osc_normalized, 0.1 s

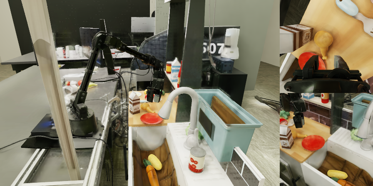R 286 161 199, -17 -25 -95, 77 57 -29, 33. Camera 189 -618 543, 4 93 -37, 100 -5 -2

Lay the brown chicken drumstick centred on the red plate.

[-0.005, -0.004, -0.011, 0.000, 0.000, 0.000, -0.30]
